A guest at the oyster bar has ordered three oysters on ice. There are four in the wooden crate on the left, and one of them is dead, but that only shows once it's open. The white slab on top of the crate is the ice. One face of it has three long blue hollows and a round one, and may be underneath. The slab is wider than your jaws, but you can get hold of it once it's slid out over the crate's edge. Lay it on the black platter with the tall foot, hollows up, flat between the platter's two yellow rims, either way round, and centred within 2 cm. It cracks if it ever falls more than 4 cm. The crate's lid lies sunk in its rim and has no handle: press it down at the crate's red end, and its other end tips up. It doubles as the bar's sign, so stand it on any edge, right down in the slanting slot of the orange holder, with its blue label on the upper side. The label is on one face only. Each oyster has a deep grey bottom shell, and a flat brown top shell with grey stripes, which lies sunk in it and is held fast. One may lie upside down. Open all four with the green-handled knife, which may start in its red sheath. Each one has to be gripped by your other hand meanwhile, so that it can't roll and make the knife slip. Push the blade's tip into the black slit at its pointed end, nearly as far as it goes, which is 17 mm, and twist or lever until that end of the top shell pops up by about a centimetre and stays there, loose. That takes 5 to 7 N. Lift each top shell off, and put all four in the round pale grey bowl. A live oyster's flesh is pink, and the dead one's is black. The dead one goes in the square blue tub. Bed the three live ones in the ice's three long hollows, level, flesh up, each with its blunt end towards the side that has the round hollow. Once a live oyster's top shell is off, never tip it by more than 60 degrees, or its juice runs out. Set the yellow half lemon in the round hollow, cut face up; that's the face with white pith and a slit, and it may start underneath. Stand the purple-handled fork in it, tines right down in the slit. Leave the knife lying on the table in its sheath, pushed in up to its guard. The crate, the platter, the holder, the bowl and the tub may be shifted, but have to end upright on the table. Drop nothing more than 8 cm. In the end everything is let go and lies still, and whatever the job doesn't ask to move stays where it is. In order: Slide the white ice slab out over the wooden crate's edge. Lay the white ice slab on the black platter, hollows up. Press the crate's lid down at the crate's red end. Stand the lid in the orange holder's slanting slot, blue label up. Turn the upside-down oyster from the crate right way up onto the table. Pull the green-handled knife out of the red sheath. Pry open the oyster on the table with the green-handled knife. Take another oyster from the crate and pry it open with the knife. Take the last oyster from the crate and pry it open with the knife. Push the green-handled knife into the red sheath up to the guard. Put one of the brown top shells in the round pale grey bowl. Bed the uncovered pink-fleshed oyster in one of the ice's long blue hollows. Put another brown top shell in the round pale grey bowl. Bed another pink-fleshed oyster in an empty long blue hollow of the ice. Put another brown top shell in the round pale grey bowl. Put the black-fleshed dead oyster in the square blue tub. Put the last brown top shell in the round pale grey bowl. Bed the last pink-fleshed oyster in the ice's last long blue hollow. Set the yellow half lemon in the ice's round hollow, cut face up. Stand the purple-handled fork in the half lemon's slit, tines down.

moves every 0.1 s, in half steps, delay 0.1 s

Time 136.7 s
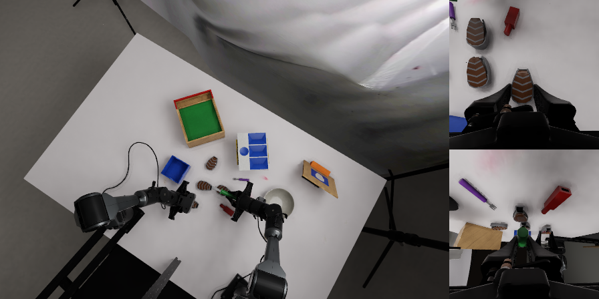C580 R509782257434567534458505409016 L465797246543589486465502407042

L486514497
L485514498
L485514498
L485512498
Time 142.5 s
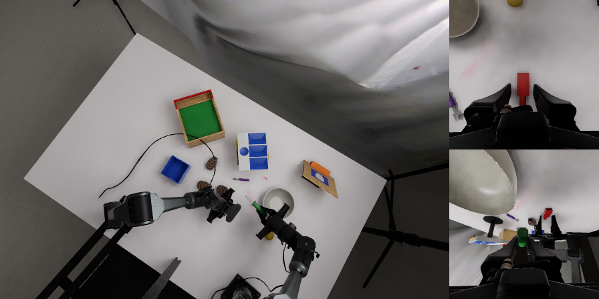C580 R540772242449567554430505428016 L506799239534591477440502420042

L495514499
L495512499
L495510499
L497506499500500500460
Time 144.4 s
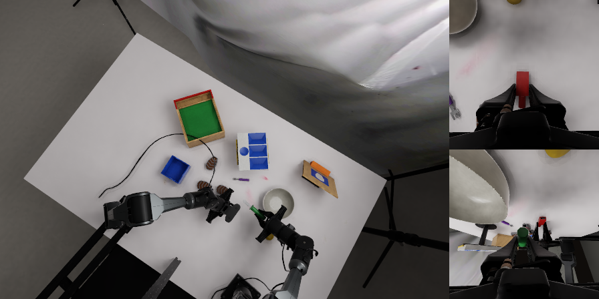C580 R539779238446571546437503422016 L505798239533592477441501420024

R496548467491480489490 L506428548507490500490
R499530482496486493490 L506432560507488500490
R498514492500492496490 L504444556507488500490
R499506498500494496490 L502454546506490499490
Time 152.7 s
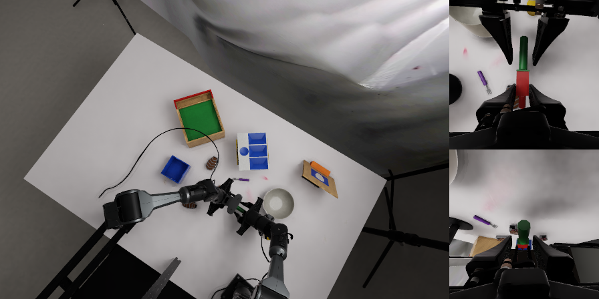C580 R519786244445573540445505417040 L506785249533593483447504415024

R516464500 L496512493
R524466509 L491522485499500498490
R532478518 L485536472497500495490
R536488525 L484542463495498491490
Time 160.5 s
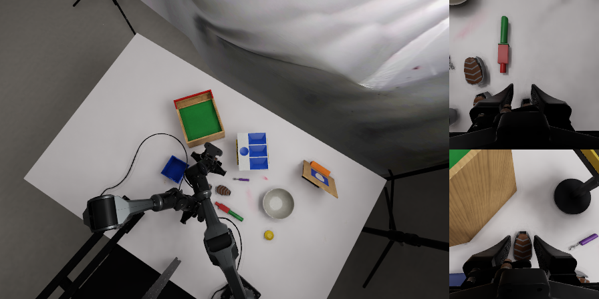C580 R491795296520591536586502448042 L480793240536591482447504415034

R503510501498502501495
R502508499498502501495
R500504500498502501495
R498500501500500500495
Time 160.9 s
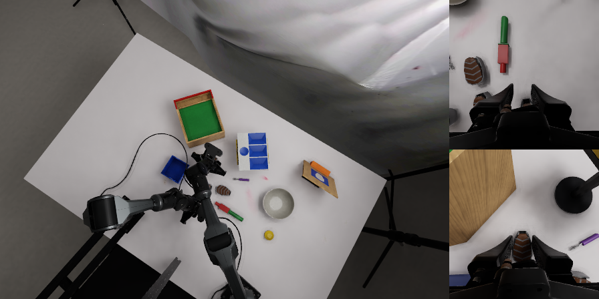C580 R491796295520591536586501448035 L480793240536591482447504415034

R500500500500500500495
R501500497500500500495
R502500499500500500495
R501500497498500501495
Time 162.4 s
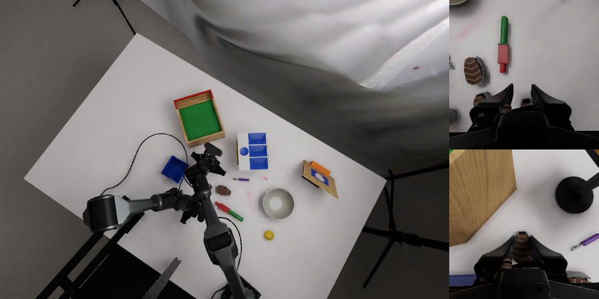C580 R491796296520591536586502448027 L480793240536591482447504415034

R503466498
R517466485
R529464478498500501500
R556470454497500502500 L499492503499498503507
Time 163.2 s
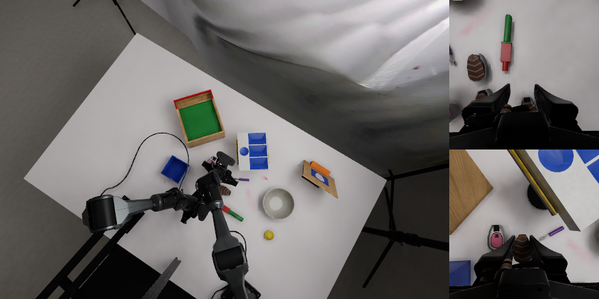C580 R506788282519593531585500447027 L480791242535592484453503412048

R627478404 L495468569508438514508
R624478404498498504500 L495482585510424513500
R624478404498496504500 L496492594513418511500
R623478409496496505500 L501496598514414503500
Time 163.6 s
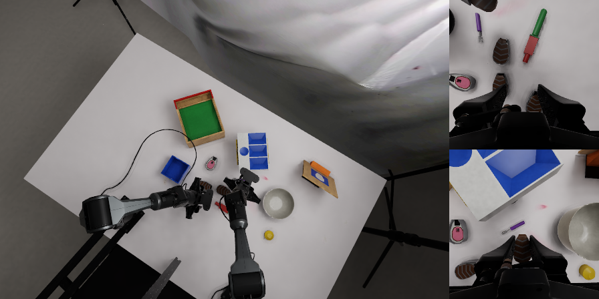C580 R527785264517594528585500447027 L479788252531595500485505401059

R623478414498496504500 L503502598515414498500
R623478437497496502500 L510498597515414491500
R621478457497496502500 L517494597517416482500
R605486483 L524488593517418474500
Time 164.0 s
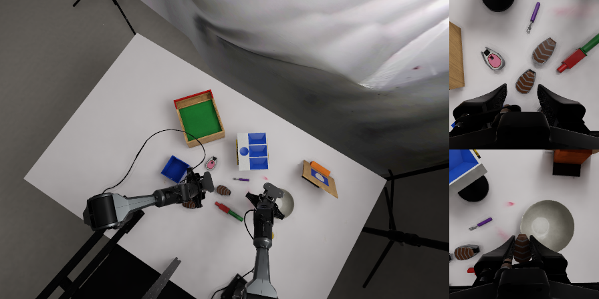C580 R548781250515596525585501447027 L479788266526594522532513406059

R588494498497498502500 L529486590515422467500
R556516508 L533492581513430464500
R532542506 L534502575512438462500
R513568506 L531512559510454466500
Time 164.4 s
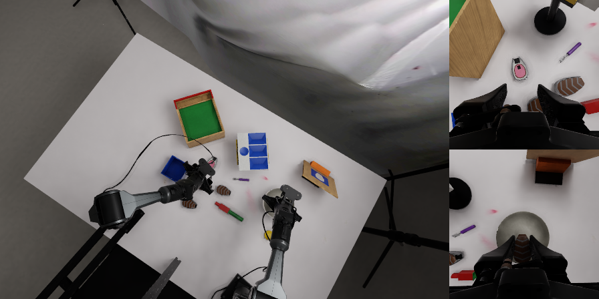C580 R561781249514596524585501447027 L483788280526587541571512430059

R505584509 L528520546507464470500
R504580507 L522516529504478479500
R503568505 L518514517502486485500
R506542506 L511506510502494492500
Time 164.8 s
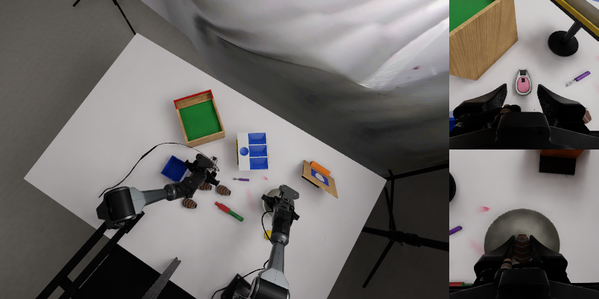C580 R562794249513597523585501448027 L487791286529582550585502447059

R505524504 L507500508
R507514503 L503498505
R505510501 L503500505
R505508501 L503500505
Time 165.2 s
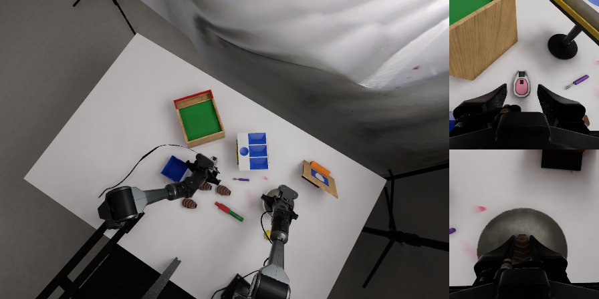C580 R562796250513596524585502448027 L488792286530581550585500448059

R504508500 L503498505
R504508500 L502498503
R504506500 L502498503
R503504501 L502498503
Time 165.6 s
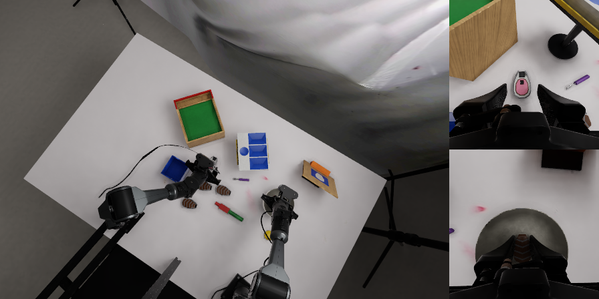C580 R562796250513596524585501448027 L488792287530581550585501447059

hold
hold
hold
hold
R500500500500500500520
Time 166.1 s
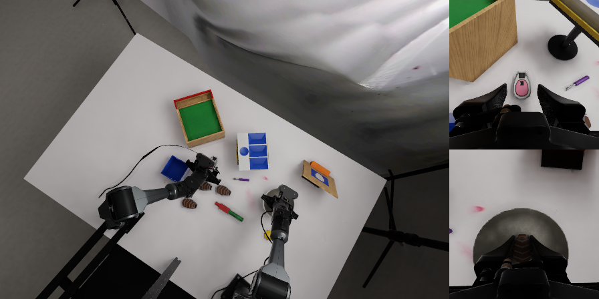C580 R562797250513596523585501448027 L488792287531581551585501447059

R500500500500500500520
R500500500500500500511
hold
hold
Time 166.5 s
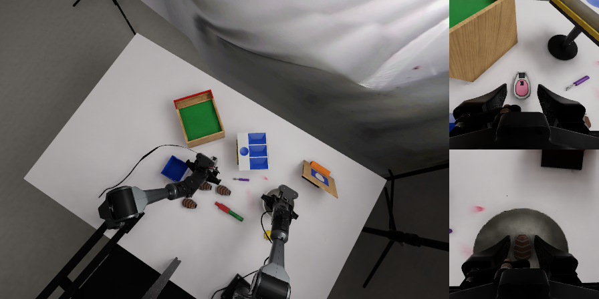C580 R562797250513596524585501448046 L488792287531581551585501447059

hold
R500486500 L500502500
R500472500 L500506500
R499448498 L501510502500496500500
R500426500 L500516504
R498424501 L503522505
R497434499 L503526505
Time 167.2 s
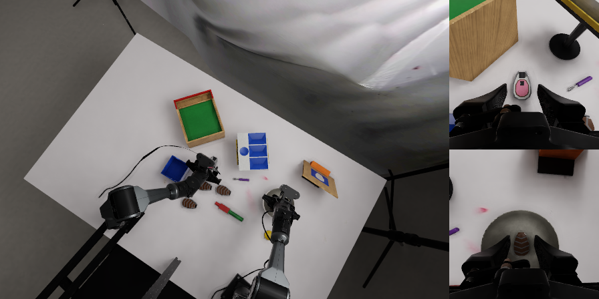C580 R563790249514596523585500448046 L488794287530581551586501449059

R497458499 L503526505
R496476500 L503524505
R496486500 L503516505
R496488500 L502508503
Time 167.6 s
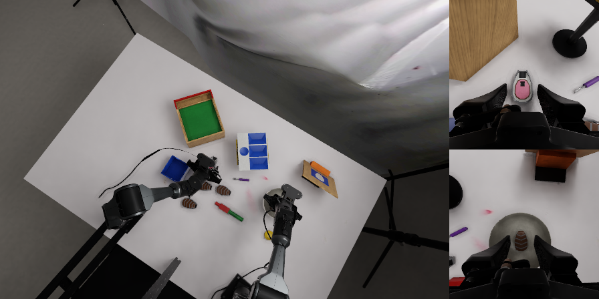C580 R563785249514596523585500448046 L489798288530581551586501449059

R496488500
R496488500
R497488502
R498492501
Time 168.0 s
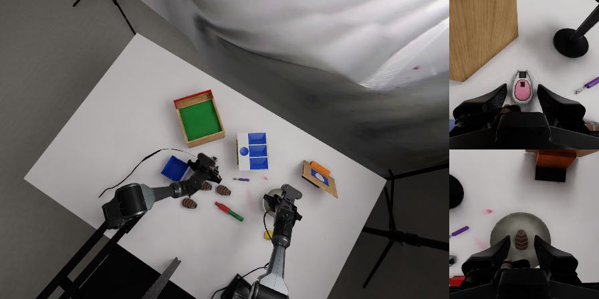C580 R563785249514596523585500448046 L489799288530581551586501449059

R498496501
hold
L500500500502498499460
L500500500502498499460
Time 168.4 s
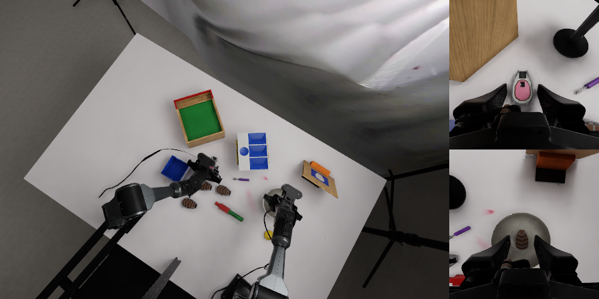C580 R562784249513596523585501448046 L489798289530581551586501449052

L499500498500498500460
L497500499501500502460
L497500499501500502460
L497500499501500502460
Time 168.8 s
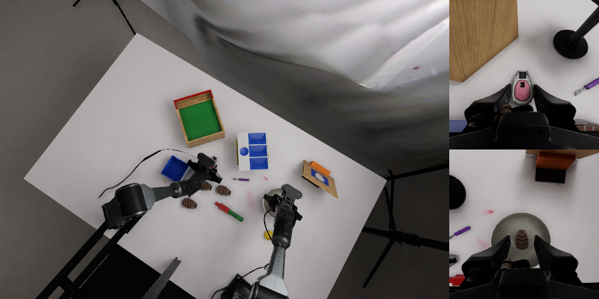C580 R562784249513596523585501448046 L489798289530580551586500449042

hold
hold
hold
hold
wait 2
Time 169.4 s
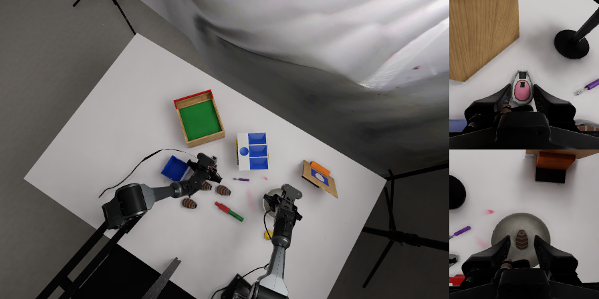C580 R562784249513596523585501448046 L489798289529580552586501450041

L500492500
L500484500
L499468498
L502452499
L510428505
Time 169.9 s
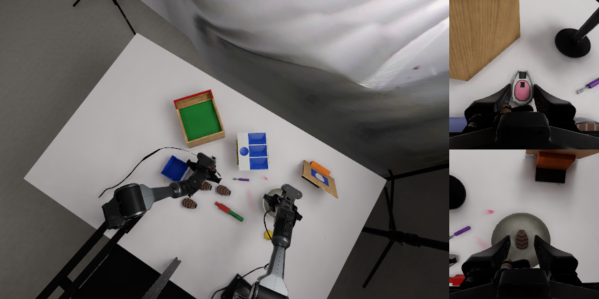C580 R562784249513596523585501448046 L488797289528581551586502450041

L516412511502500496490
R492492502500492500500 L530398522504502500490
R483484503499486498500 L539388533504504502490
R457476507493462497500 L562384544501510506490
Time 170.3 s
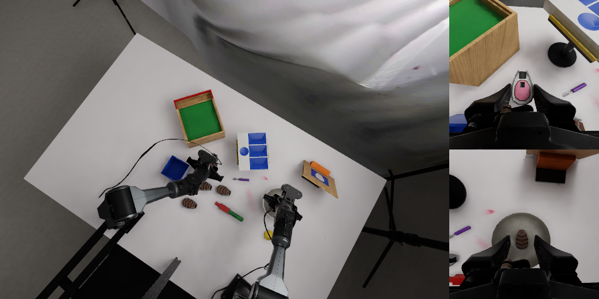C580 R562783249513596523586501449046 L491785290527581552586503450041

R435472512491442496500 L576384552499514510490
R401480518484414493500 L599402555495526510490
R379488520481396493500 L611426552489536513490
R365502521479384492500 L618444541487552510490
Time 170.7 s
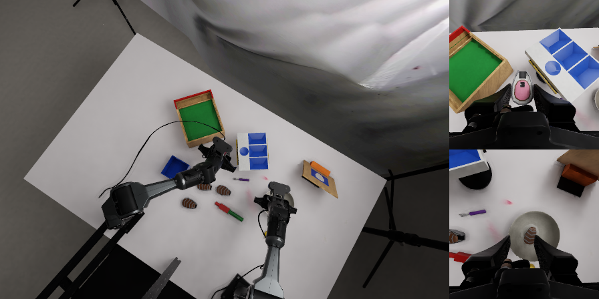C580 R551780251507597521598497481046 L505767299528583549581507442041

R361512521478378490500 L617450527485564507490
R361526521476376491500 L607458507489580497490
R360534519475376489500 L597464490494590490490
R372546517476386491500 L584488480500590484490
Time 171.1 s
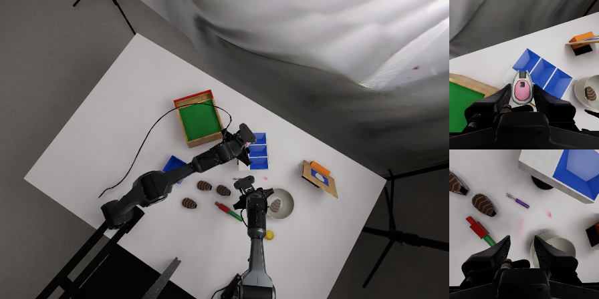C580 R525781255500599512583494556046 L526760303542587526549502413041

R382554513479396492500 L573508474503586482490
R412556509482420494500 L555526479505568481490
R435556504486440497500 L542534484504550484490
R463540501492464498500 L527520495505528485490
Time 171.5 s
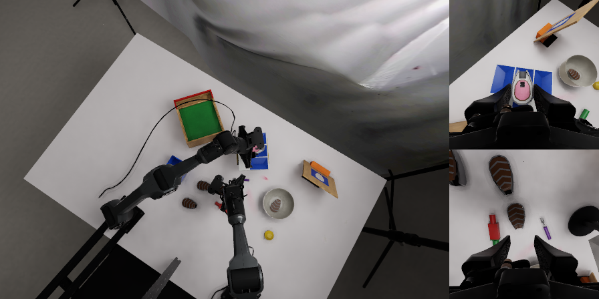C580 R510788257500600503549498587046 L534763299554584506512499401041

R482526501495480499500 L519508505504512488490
R494514501497492499500 L511498510504502491490
R497510502 L507488512502498492490
R500510500 L507486512502496492490
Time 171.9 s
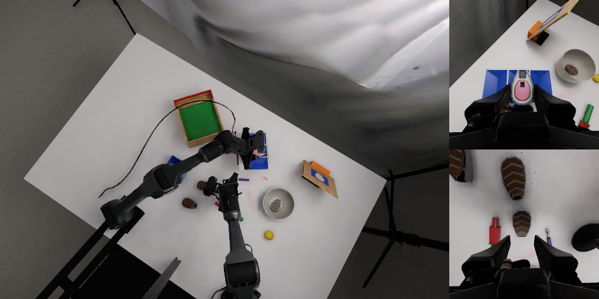C580 R507791257500600500539500592046 L536767297557582501502499400041

R500510500 L506484510502496492490
R500508500 L506484510502496492490
R500508500 L503484510503498493490
R500508500 L502484508
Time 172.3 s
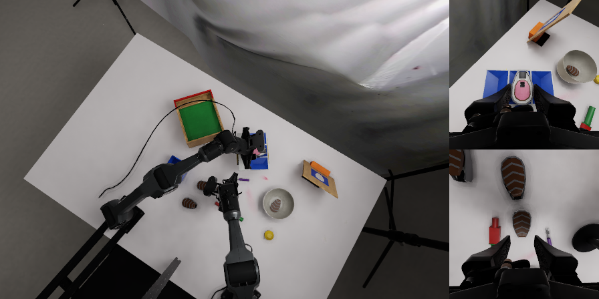C580 R507791257500600500538500592046 L536767298558581501503499400041

R500504500 L502488503
L503494501
L502494499
L502494499
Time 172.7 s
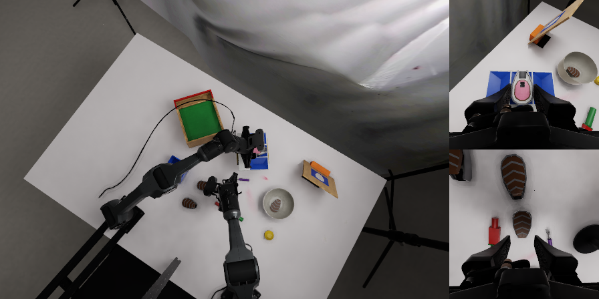C580 R507792257500600499538500592046 L537766299559581502504500400041

L502496499
hold
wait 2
R497502499 L500500500500500500507
R497504499 L500502500
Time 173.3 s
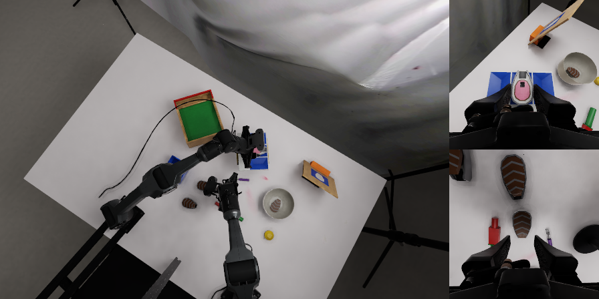C580 R507792257500600499538500592046 L537766299560580502504500400041

R496512500 L501506502
R496518500 L501510502
R496524500 L500518500
R496526500 L498528501
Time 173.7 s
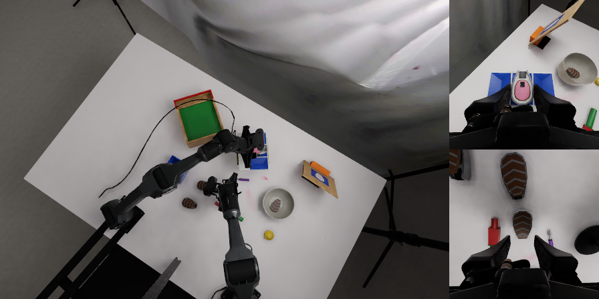C580 R507793257500600499538501593046 L537766299560580503504501400042

R496526498 L497532499
R498524497 L497530499
R498518497 L497520499
R498512497 L497514499
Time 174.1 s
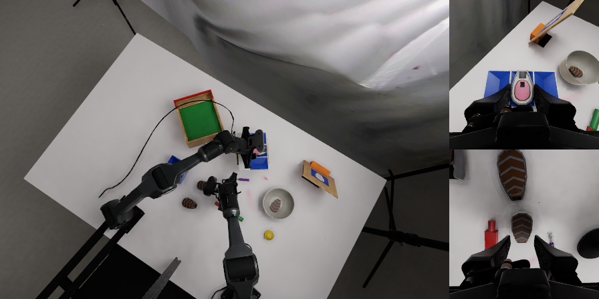C580 R507796257500600499538501593046 L537770299560580503504501400042

R497508495500500500495 L497510499
R497506495500500500495 L497508499
R499506494500500500495 L497508499
R498504497500500500495 L497508499
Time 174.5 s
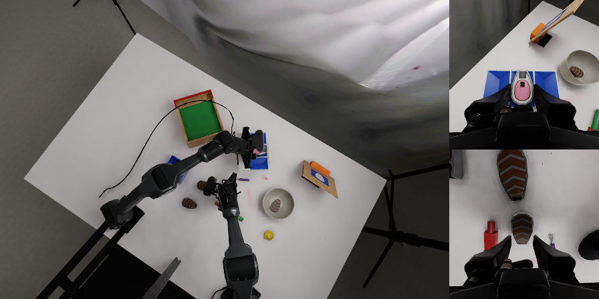C580 R507797257500600499538501593041 L537770299560580503504501400042

R499502498500500500495 L496508498
R500500500500500500495 L497508499
R500498500500500500495 L497504499
R500498500500500500495
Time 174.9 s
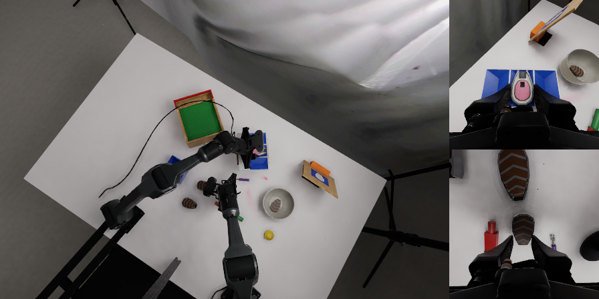C580 R507797257500600499537501593034 L537771299560580502504500400042

R500500500500500500495
R500500500500500500495
R500500500500500500495
R500500500500500500495
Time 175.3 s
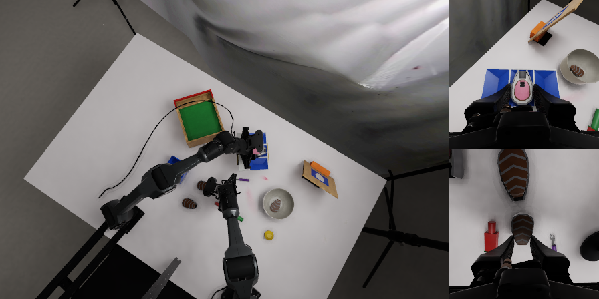C580 R507797257500600499537501593031 L537771299560580502504500400042

R500500500500500500508
hold
hold
hold
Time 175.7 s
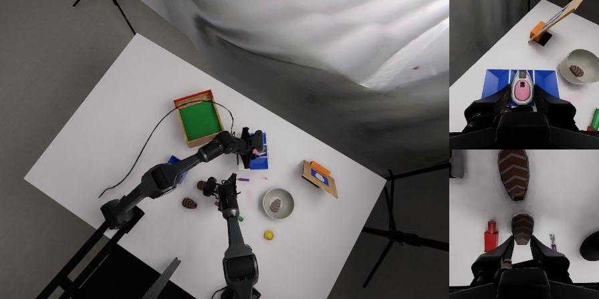C580 R507797257500600499537501593031 L537771299560580502504500400042

L500500500499500498514
L500502500499500498509
hold
hold
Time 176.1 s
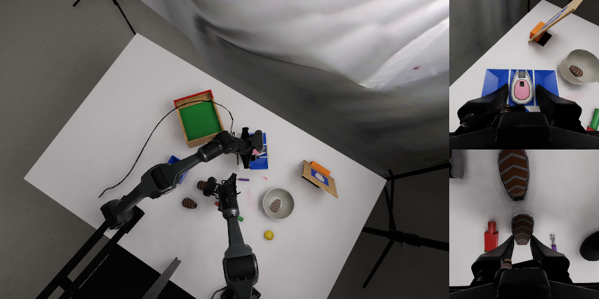C580 R507797257500600499537501593031 L537771299560580502504500400051

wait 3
R500492500 L500496500
R502486499 L500490500
R502474499 L500482500
R502462499 L499474498
R512448486 L493462497
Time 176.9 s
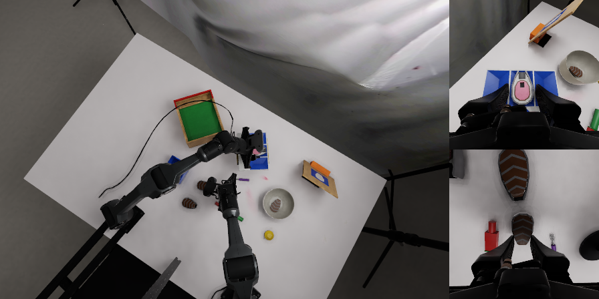C580 R507796256500600499537501593031 L537768299561579502503500400051

R522438478 L490456495
R547432458 L478440487500502504505
R571434440 L470424481502506503505
R605442439 L459430467502510503507
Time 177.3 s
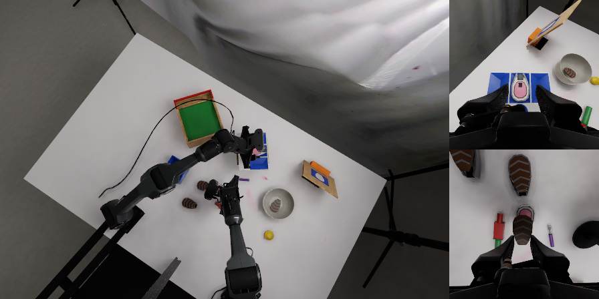C580 R512786251500600501537499593031 L535760297561580501502499400055

R627450447496500498500 L452440456501514502500
R649466464 L442490439502518503500
R660478475 L438530428501522502500
R666488484 L428562415501528502500
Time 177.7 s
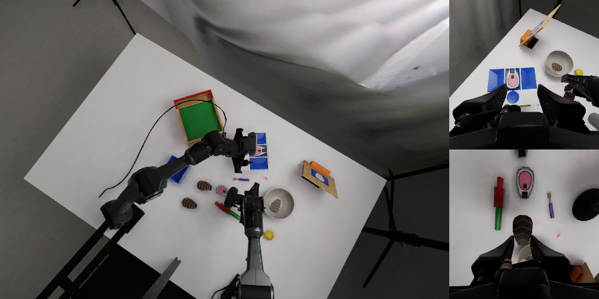C580 R531780246501600500538500592031 L527754291560580497495500400059

R663488490 L421576405503532501500
R638494496 L419582397502534499500
R615500493497498499500 L420584394503534498500
R574518495 L430594404503530498500
